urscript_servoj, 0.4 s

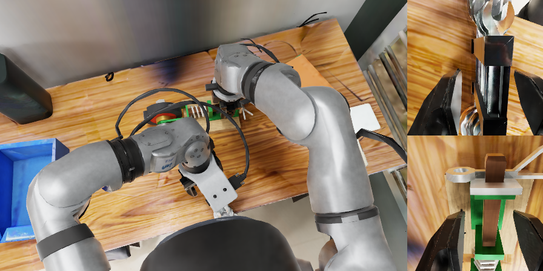R joints -110 -27 136 36 -103 -22 -50, 347 -102 45, 1 4 -100, -99 11 0, 44. L joints -100 30 -103 1 -20 -2 -62, 195 -20 39, -29 -10 -95, -32 95 0, 48. Camera 87 15 698, 30 -8 -95, -27 -96 0
servoj([-1.9280, -0.4641, 2.3686, 0.6306, -1.7986, -0.3901, -0.8709]) # right
rq_move(115) # right
servoj([-1.7532, 0.5203, -1.7949, 0.0155, -0.3557, -0.0372, -1.0821]) # left
rq_move(101) # left

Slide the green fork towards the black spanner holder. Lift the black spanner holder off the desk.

servoj([-1.9265, -0.4641, 2.3698, 0.6355, -1.8001, -0.3880, -0.8707]) # right
rq_move(255) # right
servoj([-1.7546, 0.5168, -1.7941, 0.0092, -0.3554, -0.0266, -1.0864]) # left
rq_move(255) # left
